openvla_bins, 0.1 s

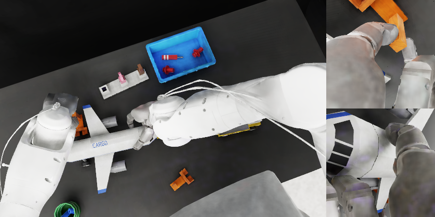R -77 85 909, -23 69 69, 20 72 -66, 54, tips -49 -67 199, -46 -134 198, -19 -80 96, 0 -82 92, 20 -87 81. L -276 21 967, -11 35 93, -27 -91 31, 10, tips -38 91 191, -38 109 193, -17 78 100, 1 80 93, 21 83 84. Camera 998, 0 -20 -98

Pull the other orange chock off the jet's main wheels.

128 128 128 128 128 128 135 128 128 128 128 128 128 128 128 128 128 128 128 128 128 128 128 128 128 128 128 128 12 128 128 128 128 128 128 128 128 128 128 128 128 128 128 128
